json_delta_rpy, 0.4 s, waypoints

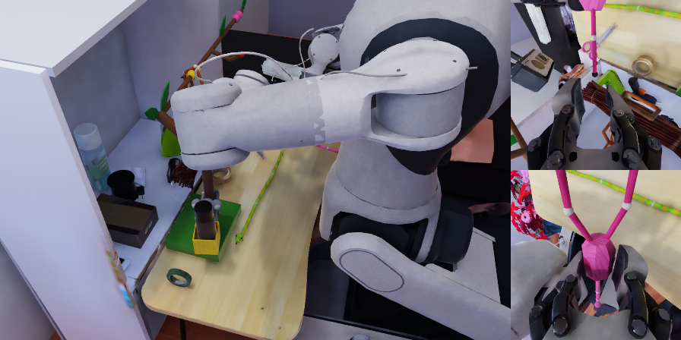R 243 -165 150, 12 60 -79, 24 -79 -57, 38. L 338 -108 227, 10 -65 -76, 7 76 -64, 29. Camera 53 802 957, 22 -69 -69, -95 -30 0

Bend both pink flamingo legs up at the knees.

{"right": {"position": {"x": -0.1, "y": 0.4, "z": 0.2}, "rotation": {"roll": 0.2, "pitch": 0.4, "yaw": 0.2}, "grip": 0.00}, "left": {"position": {"x": 4.7, "y": -30.7, "z": -36.0}, "rotation": {"roll": -0.3, "pitch": 0.2, "yaw": 0.0}, "grip": 0.22}}
